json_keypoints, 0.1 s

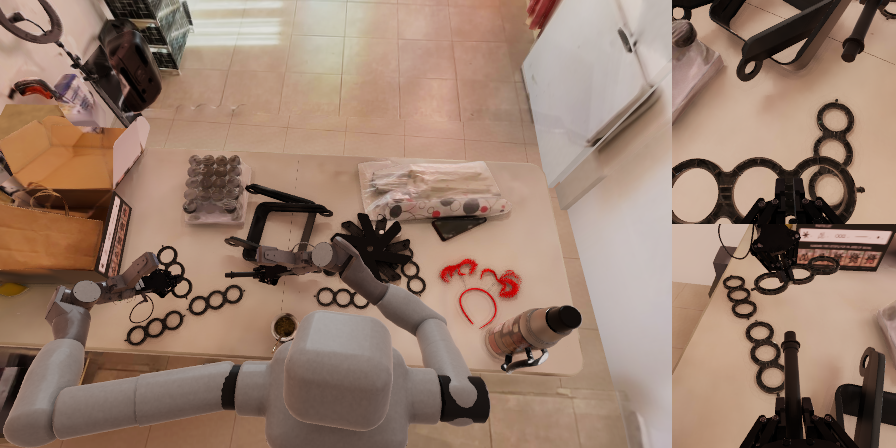R 318 252 153, -5 85 -53, 99 9 4, 15. L 295 492 135, 41 -56 -72, -84 -55 -5, 7. Camera -19 -2 1242, 42 2 -91, 5 -100 0
{"right": {"points": [324.3, 150.8, 216.8, 300.2, 250.8, 152.6, 335.5, 254.1, 154.1]}, "left": {"points": [245.6, 559.2, 221.3, 283.4, 484.5, 134.3, 306.4, 499.6, 135.7]}}

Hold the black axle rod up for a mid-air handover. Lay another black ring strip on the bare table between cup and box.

{"right": {"points": [326.6, 155.4, 219.8, 309.9, 254.9, 154.1, 329.8, 256.9, 155.1]}, "left": {"points": [227.1, 618.2, 200.3, 275.7, 552.2, 112.0, 290.5, 565.6, 112.4]}}
